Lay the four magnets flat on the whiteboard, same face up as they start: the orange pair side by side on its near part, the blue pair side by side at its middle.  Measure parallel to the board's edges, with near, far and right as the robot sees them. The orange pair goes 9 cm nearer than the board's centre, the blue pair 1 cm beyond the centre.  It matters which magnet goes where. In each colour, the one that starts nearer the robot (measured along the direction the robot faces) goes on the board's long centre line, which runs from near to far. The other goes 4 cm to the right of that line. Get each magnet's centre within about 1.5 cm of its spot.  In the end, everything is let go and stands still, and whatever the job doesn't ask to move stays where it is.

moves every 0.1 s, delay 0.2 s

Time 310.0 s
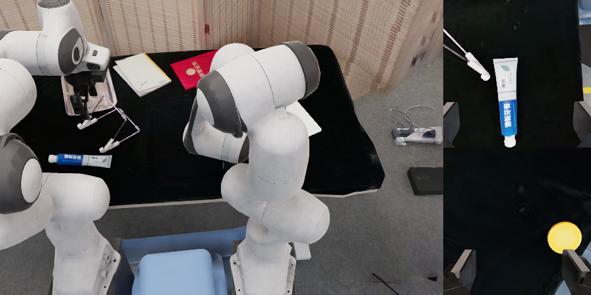C552 R506788441492600498545502411064e514631386 L408723459500600498495498400085e402637342

R533510483503500491500
R534509488503501491500
R531510488502501493500
R528511487501502495500
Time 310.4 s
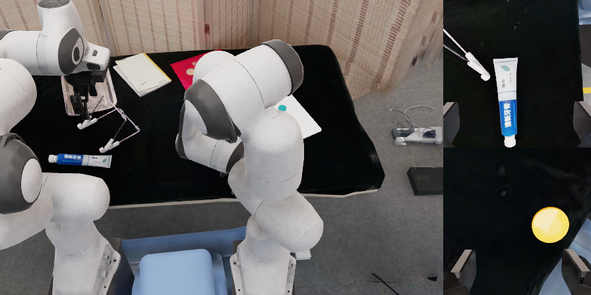C552 R506791437495600499546502411064e509632386 L408723459500600498495498400085e402637342

R525509487501502496500
R523506489501501497500
R523503491501501496500
R523502491501501496500
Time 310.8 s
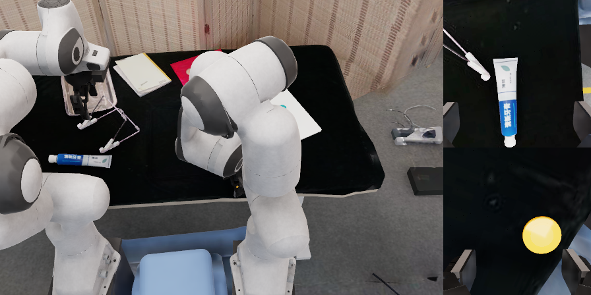C552 R507793436496600500546501411064e508633389 L408723459500600498495498400085e402637342

R523503489501501495500
R523503489501501495500e496501499
R524503488501501495500
R525503489501501495500
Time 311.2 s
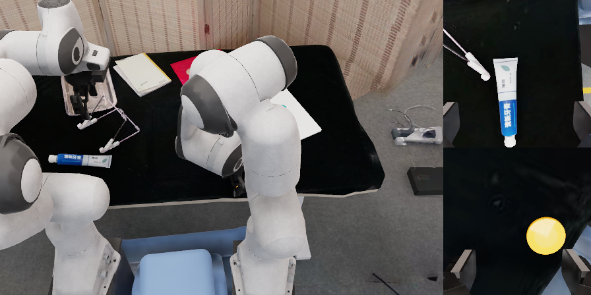C552 R507793437496600500546502411064e508633390 L408723459500600498495498400085e402637342

R526503489500501495500
R526503490500501495500
R526503490500501495500
R526503490500501495500
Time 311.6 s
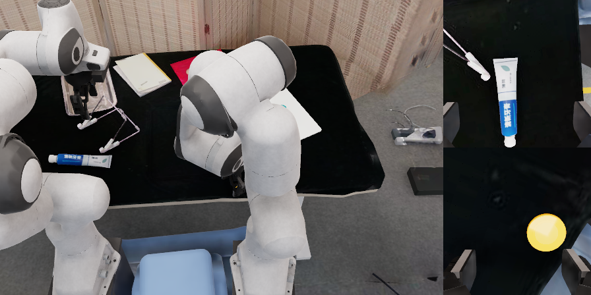C552 R506793437496600500546502411064e508633390 L408723459500600498495498400085e402637342

R526503489500501495500
R526503489500501495500
R526503489500501495500
R526503489500501495500
R526503489500501495500
R525503489500501495500
R520502491500500496500
R512501495
R506501498
